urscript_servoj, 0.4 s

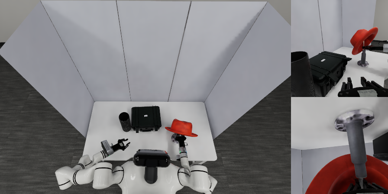R joints -10 109 -145 -57 -119 57 341, 377 -259 152, 99 4 -12, -3 100 7, 12. L joints 5 -70 142 82 -3 46 -28, 268 179 211, 56 -77 -32, -81 -59 0, 29. Camera -91 26 1430, 54 1 -84, 3 -100 0
servoj([-0.1717, 1.9069, -2.5313, -0.9943, -2.0708, 0.9938, 5.9573]) # right
rq_move(206) # right
servoj([0.0865, -1.2302, 2.4724, 1.4254, -0.0580, 0.8027, -0.4860]) # left
rq_move(133) # left

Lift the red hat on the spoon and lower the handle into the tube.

servoj([-0.1418, 1.9421, -2.5399, -0.9059, -2.0746, 1.0318, 5.9974]) # right
rq_move(255) # right
rq_move(132) # left
